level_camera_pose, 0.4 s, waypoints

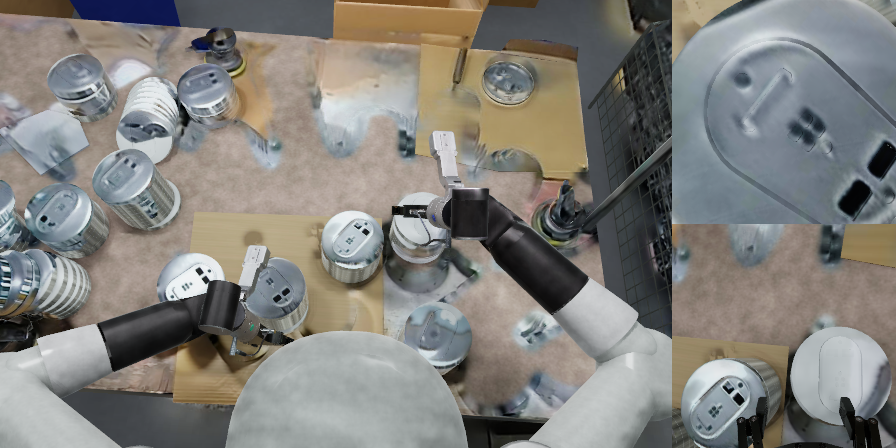R 184 1015 468, -17 88 44, 99 16 7, 69. L -114 1165 225, 26 96 -4, 96 -26 -12, 69. Camera 1204, 2 92 40, 100 -2 0
R546754367483588544599516507069 L471791306526596496596474488069

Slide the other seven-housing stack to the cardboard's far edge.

R546754367482589543598517507069 L473791314526596496596473488069
